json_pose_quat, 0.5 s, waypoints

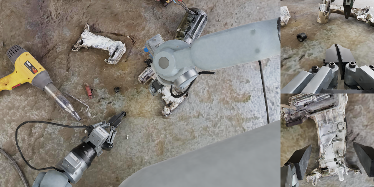R 322 -117 22, 1 0 -100, 20 -98 0, 66. L 288 32 20, 48 -82 -31, -86 -50 -1, 3. Camera 106 40 1189, 19 -7 -98, -33 -94 0
{"right": {"position": [0.322, -0.117, 0.022], "rotation": [0.002, 0.995, 0.102, 0.002], "gripper": 0.066}, "left": {"position": [0.288, 0.032, 0.020], "rotation": [0.291, 0.701, -0.404, 0.511], "gripper": 0.003}}

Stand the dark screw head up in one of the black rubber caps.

{"right": {"position": [0.322, -0.120, 0.049], "gripper": 0.067}, "left": {"position": [0.286, 0.032, 0.019], "rotation": [0.293, 0.700, -0.407, 0.509], "gripper": 0.018}}
